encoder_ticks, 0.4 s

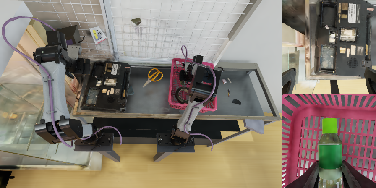R joints -17 112 67 -23 -14 -11, 416 -317 26, 42 12 -90, -3 -99 -14, 27. L joints 12 74 91 -80 6 11, 273 268 301, 46 -2 -89, -1 -100 1, 90. Camera -175 -19 896, 47 -1 -88, 1 -100 2
1852,3327,2809,1790,1891,1922,27,2184,2894,3079,1141,2122,2173,90

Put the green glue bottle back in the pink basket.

1852,3325,2809,1790,1891,1922,52,2184,2894,3079,1141,2122,2173,90
